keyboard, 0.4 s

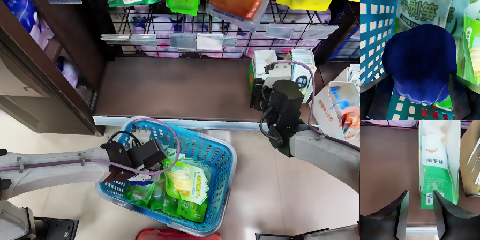R 247 584 405, 5 34 94, 100 -7 -3, 36. L -150 713 173, 0 93 36, 100 1 -5, 77. Camera 710, -3 89 46, 100 3 0

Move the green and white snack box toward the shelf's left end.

R> d4 f5 w7 i1 x1 L> f8 x41
